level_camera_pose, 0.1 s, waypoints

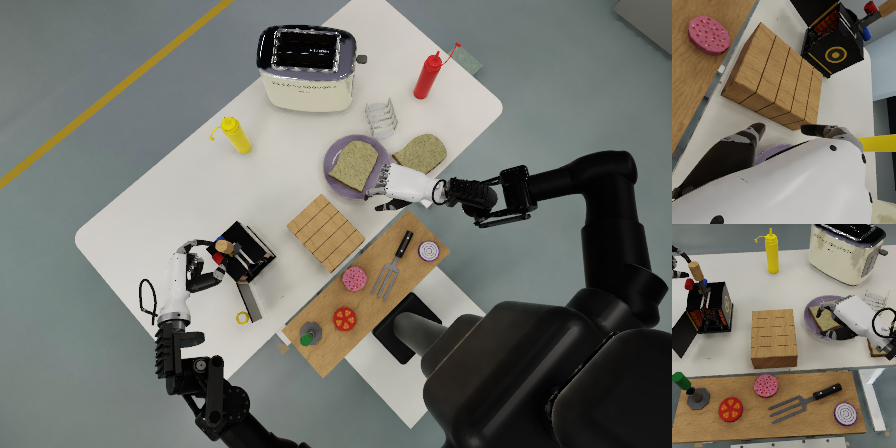R 85 815 199, -73 60 -32, -68 -61 40, 35, tips -21 113 186, -22 168 203, -34 117 152, -55 123 145, -76 129 139. L -261 733 71, 64 46 62, -70 0 71, 42, tips 20 126 171, 22 202 183, 30 145 130, 52 150 125, 74 154 119. Camera 953, 0 98 18, 100 0 0
R521704300427560468432439540035t500500500i500500500m500500500r500500500l500500500 L435683268564546562430500571042t500500500i500500500m500500500r500500500l500500500

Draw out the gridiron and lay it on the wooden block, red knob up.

R521704299426560469433438540031 L436683268564545563430500571049
